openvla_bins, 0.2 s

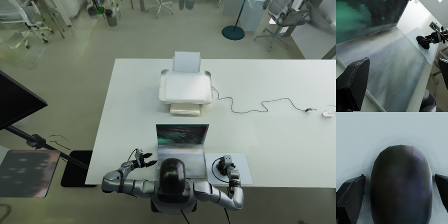R 387 377 1157, -1 6 100, 100 1 1, 79. L -95 294 1059, 89 -23 39, 44 29 -85, 79. Camera 1204, -1 -51 -86

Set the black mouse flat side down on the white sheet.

128 126 124 129 128 128 254 128 128 128 128 128 128 255
